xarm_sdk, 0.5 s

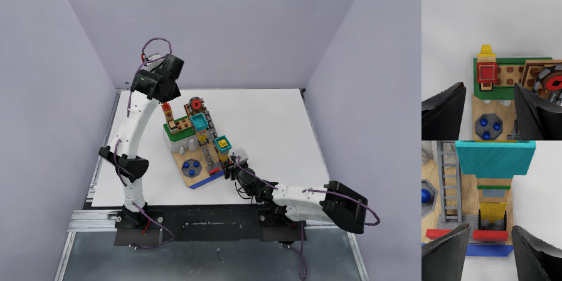R 221 -81 100, 87 43 -25, 44 -90 1, 45. L 395 183 337, 69 29 -66, 44 -90 7, 56. Camera -173 14 950, 51 -2 -86, -1 -100 1
right.set_servo_cartesian([220.6, -81.4, 100.3, 177.7, -75.7, 28.5])
right.set_gripper_position(429)
left.set_servo_cartesian([394.6, 182.8, 336.6, 174.2, -48.3, 30.3])
left.set_gripper_position(525)

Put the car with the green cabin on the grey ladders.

right.set_servo_cartesian([221.5, -83.2, 103.8, 177.3, -76.7, 28.8])
left.set_servo_cartesian([394.6, 182.8, 336.7, 174.2, -48.2, 30.3])
left.set_gripper_position(520)
